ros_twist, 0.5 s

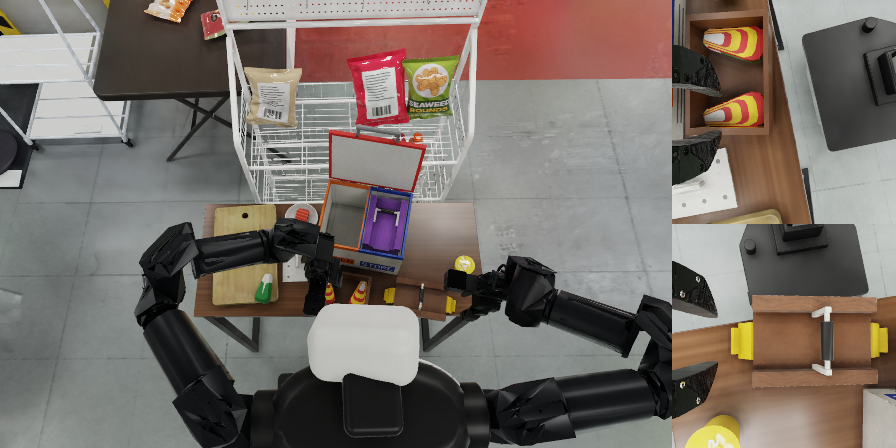R 280 -301 65, 4 17 -99, 98 -19 0, 47. L 342 74 101, -1 0 -100, 22 97 0, 39. Camera 9 43 1347, 38 0 -93, -3 -100 -1

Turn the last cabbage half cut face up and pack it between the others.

right_twist: {linear: {x: 0.000, y: 0.000, z: 0.000}, angular: {x: 0.00, y: 0.00, z: 0.00}}
right_gripper: {position: 0.048}
left_twist: {linear: {x: 0.005, y: 0.149, z: -0.002}, angular: {x: 0.00, y: 0.00, z: -0.03}}
left_gripper: {position: 0.057}
